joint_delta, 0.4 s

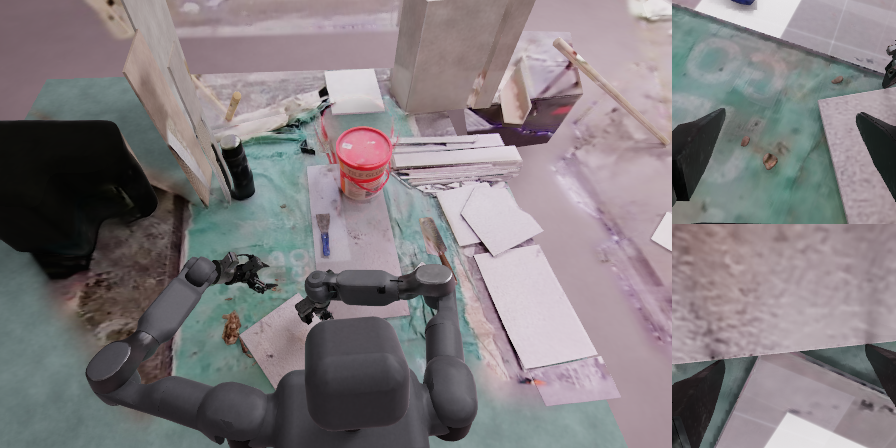R joints 9 76 -70 86 -4 -40 -68, 389 60 16, 0 1 -100, 82 58 0, 88. L joints -6 -23 55 -89 -49 13 45, 512 229 156, 28 -65 -71, -92 -39 0, 83. Camera -102 40 1422, 55 -4 -84, -6 -100 1

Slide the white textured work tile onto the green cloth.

R496503500500502501501500 L500500500500500500500501
